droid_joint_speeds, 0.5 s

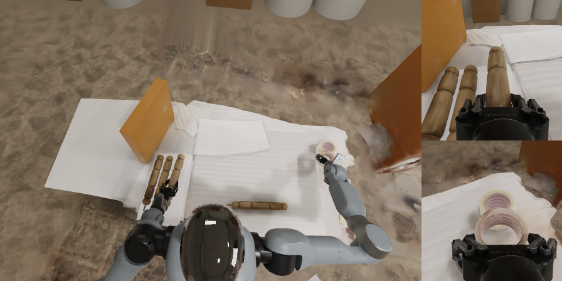R joints -35 14 -25 77 101 -20 23, 534 -661 117, 59 -31 -75, -46 -89 0, 93. L joints 119 -61 -32 -127 -25 19 -9, 337 244 100, 81 -13 -57, -16 -99 -1, 48. Camera -16 3 1360, 45 3 -89, 7 -100 0

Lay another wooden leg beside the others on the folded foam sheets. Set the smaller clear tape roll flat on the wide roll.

[0.00, 0.00, 0.00, 0.00, 0.00, 0.00, 0.00, 0.49, -0.10, -0.05, 0.10, 0.32, 0.06, -0.23, 0.04, 0.94]
